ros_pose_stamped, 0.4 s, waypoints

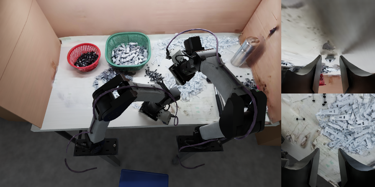R 281 -168 141, 33 31 -89, 69 -72 0, 36. L 191 20 15, 13 25 -96, -87 50 1, 35. Camera -170 23 858, 47 0 -88, -3 -100 -2
right_pose: {position: {x: 0.2806, y: -0.1676, z: 0.1409}, orientation: {x: -0.903, y: -0.362, z: -0.214, w: 0.085}}
right_gripper: {position: 0.0356}
left_pose: {position: {x: 0.1907, y: 0.0197, z: 0.0147}, orientation: {x: -0.495, y: 0.858, z: 0.076, w: 0.118}}
left_gripper: {position: 0.0353}

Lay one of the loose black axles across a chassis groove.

right_pose: {position: {x: 0.2806, y: -0.1675, z: 0.1409}, orientation: {x: -0.903, y: -0.362, z: -0.214, w: 0.086}}
right_gripper: {position: 0.0370}
left_gripper: {position: 0.0034}
